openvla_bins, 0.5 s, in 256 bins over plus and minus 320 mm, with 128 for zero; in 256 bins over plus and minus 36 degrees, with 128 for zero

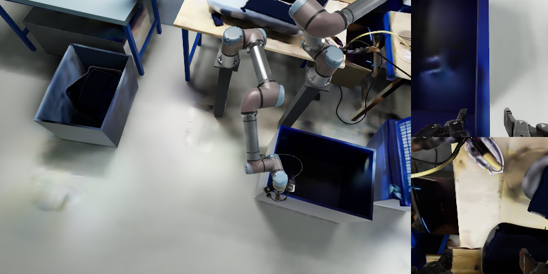R 911 -865 1391, 9 -6 99, -97 -25 7, 87. L 479 365 1617, 20 45 87, -26 88 -39, 52. Camera 2044, 3 -40 -92

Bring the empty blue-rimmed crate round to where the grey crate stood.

128 128 128 128 128 128 255 128 131 135 128 127 129 115
